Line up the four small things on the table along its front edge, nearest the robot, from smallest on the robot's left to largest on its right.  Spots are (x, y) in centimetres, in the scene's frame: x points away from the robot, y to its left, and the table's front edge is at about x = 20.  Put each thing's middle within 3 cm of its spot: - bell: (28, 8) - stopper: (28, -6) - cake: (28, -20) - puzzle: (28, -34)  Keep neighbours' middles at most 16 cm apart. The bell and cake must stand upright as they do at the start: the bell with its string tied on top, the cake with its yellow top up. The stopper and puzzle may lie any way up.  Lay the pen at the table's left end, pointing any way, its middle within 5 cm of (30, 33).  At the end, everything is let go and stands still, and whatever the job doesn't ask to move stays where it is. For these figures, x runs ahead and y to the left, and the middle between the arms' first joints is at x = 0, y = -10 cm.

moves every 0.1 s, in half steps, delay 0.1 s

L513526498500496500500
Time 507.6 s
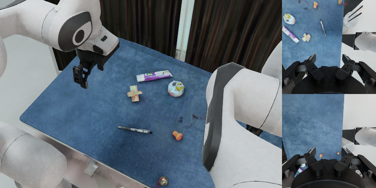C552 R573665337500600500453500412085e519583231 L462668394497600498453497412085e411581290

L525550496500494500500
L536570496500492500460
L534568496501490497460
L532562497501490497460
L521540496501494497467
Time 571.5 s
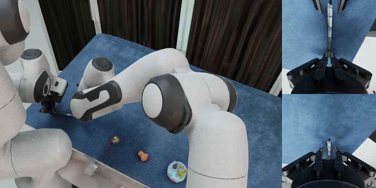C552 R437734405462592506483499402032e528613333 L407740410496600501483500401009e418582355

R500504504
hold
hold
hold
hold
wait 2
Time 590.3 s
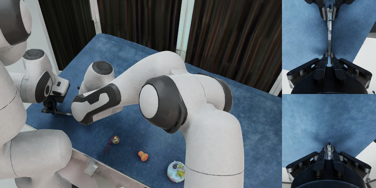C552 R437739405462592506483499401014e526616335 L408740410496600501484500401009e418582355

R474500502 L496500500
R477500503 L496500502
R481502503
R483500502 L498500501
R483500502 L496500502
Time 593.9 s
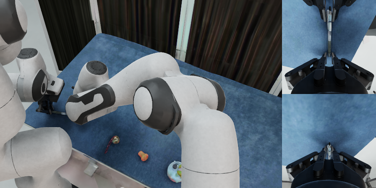C552 R432739406461592506483499401014e523618335 L403740411496600500483500401015e416582355

L500500500500500500511
L500500500500500500507
R502498504500502500492
R500498500500500500487
R499500498500500500491
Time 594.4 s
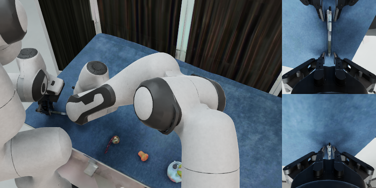C552 R432739406461592506483499402020e523619335 L403740411496600500483500401026e416582355

R498498496
hold
hold
hold
hold
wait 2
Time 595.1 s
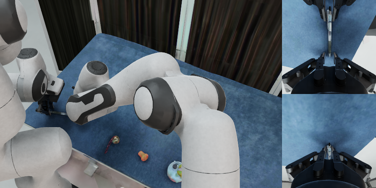C552 R432739406461592506483499401015e523618335 L403740411496600500483500401026e416582355

R500498500500500500505
R500498500500500500505
R501498502
R501498506
R501498506
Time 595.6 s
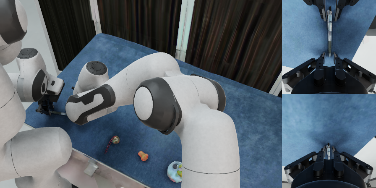C552 R432739405461592506483499401020e523618335 L403740411496600500483500401026e416582355

R500500504
hold
hold
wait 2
R500500500500500500512
R500500500500500500512
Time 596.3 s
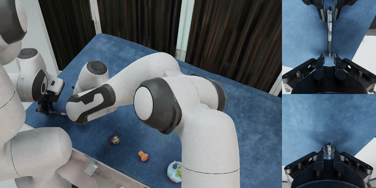C552 R432739406461592506483499401022e523618335 L403740411496600500483500401026e416582355

R500500500500500500508
hold
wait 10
R506476499 L500476500
R511454499 L498454501
R528432493498500492540 L498420501499500498540
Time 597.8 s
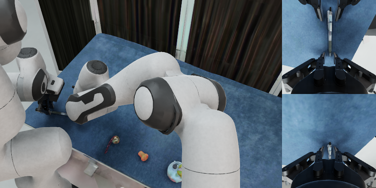C552 R432735407461592507483500402032e524615333 L403736411496600501483500401026e418580349

R540432487496500484540 L497406499498500496540
R556440483494500479540 L499408498497500495540
R569450481495500476540 L499414498497500495540
R575462480496502478533 L499442498498500496537
R569468481496502479524 L500462500498500496528
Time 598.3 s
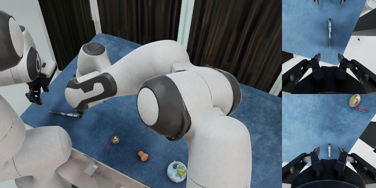C552 R447720404478597503483500402069e526602324 L402714412499600500483500401067e424574329

R563474482496500479516 L500478500498500496518
R556474488497500481507 L501486502499500498509
R547476488497500486500 L500492500
R537484488496500488500
R531488491497500490500
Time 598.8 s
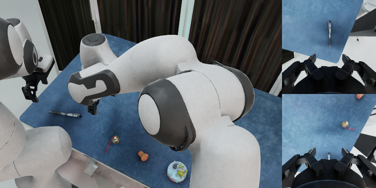C552 R459715401491600501483499402085e527595317 L402711412501600499483499401085e425574325

R526490494498500492500
R521490494499500494500
R519492493
R518494496500500496500
R518492496499500494500
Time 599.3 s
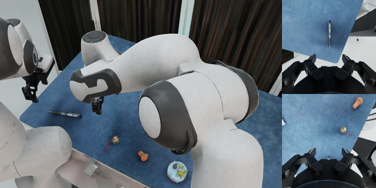C552 R464712400496600500483499402085e527593315 L402711412500600499483499401085e425574325

R517492494499500494500
R515492495
R512496496
R507498496
R503498496
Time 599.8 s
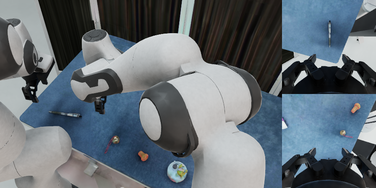C552 R467711399499600499483499402085e527591314 L402711412500600499483499401085e425574325

R503498496
hold
hold
hold
hold
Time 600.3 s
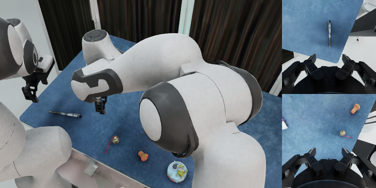C552 R467711399499600499483499402085e527591313 L402711412500600499483499401085e425574325

hold
hold
hold
hold
hold
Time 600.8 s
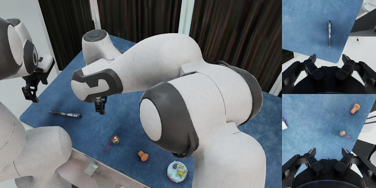C552 R467711399499600499483499402085e527591313 L402711412500600499483499401085e425574325

hold
hold
hold
hold
hold
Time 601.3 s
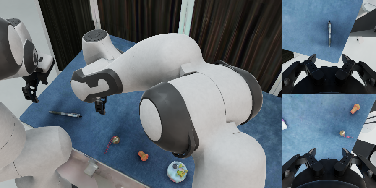C552 R467711399499600499483499402085e527591313 L402711412500600499483499401085e425574325

done
